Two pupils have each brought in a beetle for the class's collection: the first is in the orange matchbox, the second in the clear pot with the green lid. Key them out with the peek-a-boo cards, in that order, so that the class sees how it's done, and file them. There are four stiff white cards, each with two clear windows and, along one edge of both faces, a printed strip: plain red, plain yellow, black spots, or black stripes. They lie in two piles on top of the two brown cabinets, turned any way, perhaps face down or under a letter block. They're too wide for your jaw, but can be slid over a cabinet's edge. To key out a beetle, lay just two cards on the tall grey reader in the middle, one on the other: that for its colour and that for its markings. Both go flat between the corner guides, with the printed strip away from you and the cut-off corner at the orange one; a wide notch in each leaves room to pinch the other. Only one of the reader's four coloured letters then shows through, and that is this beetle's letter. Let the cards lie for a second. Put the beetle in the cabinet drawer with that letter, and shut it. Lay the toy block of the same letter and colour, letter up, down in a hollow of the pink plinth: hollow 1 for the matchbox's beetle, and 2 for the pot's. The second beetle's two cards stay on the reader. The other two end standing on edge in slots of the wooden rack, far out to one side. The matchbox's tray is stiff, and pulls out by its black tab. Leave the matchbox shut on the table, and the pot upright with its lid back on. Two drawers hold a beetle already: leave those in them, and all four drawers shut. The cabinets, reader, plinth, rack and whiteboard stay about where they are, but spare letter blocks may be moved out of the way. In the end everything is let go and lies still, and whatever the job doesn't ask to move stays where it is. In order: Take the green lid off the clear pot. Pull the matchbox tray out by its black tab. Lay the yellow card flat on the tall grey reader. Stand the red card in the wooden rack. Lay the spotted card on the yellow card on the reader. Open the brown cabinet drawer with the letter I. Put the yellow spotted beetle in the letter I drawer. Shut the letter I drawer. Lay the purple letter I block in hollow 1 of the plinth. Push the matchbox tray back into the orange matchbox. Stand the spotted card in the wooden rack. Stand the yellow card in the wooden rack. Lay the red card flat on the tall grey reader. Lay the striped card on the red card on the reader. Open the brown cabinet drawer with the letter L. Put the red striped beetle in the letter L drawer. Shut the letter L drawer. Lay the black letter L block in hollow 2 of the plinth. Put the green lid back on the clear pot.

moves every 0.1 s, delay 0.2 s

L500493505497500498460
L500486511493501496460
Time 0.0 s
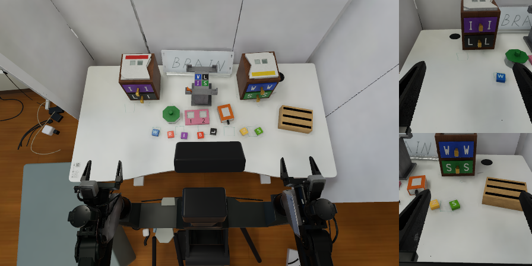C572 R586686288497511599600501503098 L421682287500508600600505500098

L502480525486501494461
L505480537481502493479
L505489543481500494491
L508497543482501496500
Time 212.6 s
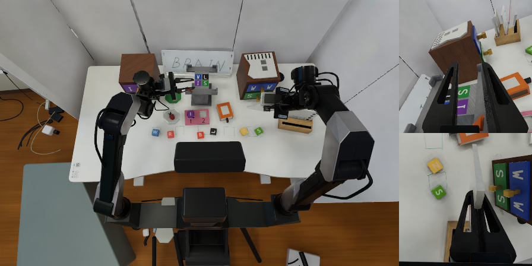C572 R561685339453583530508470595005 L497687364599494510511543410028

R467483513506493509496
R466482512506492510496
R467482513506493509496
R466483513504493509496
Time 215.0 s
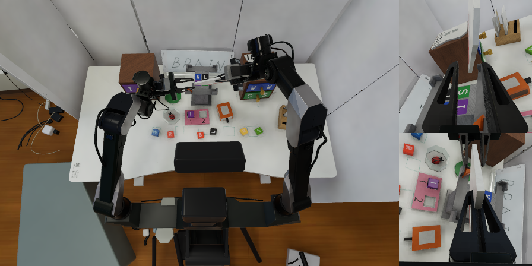C572 R517672358417554513488460591005 L497688364599494510511543410028

R499495499
R499496499
R499497500
hold
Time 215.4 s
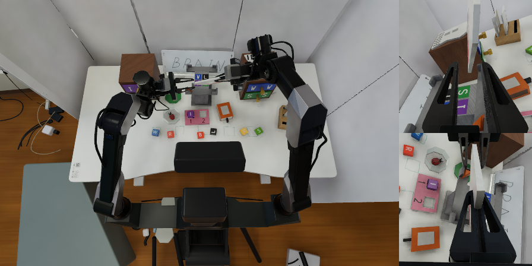C572 R517671358416553513488459590005 L497688364599494510511543410028

hold
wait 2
L504502500
L507504500499499501500
L513503500
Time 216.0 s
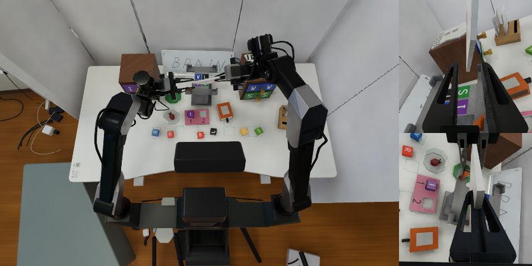C572 R517671358416553513488458590005 L497688364599494510512543410028

L517499499
L517497499
L510499499
L509500499
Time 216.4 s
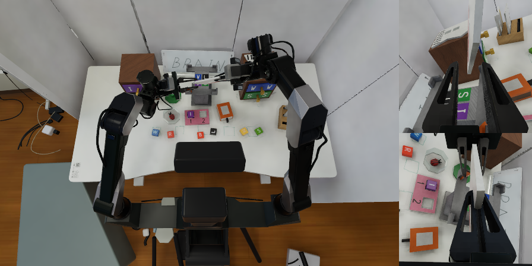C572 R517671358416553513488458590005 L502688365599495512513542410028

L509500500
L510499499
L510500499
L510500499
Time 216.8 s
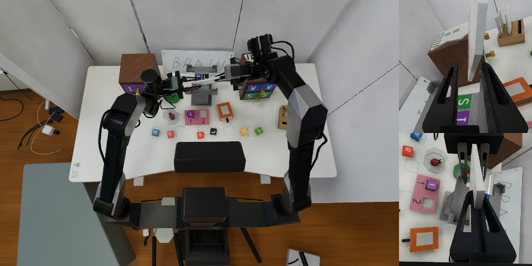C572 R517671358416553513488458590005 L505688366599495512513542410028

L509500499
L506500499
L503500499
L502500499
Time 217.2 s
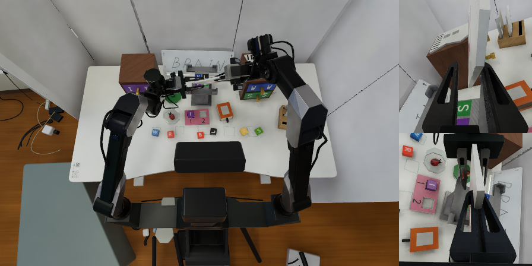C572 R517671358416553513488458590005 L507688366599495511513542410028

L502500499
L502500498
L501500499
hold
hold
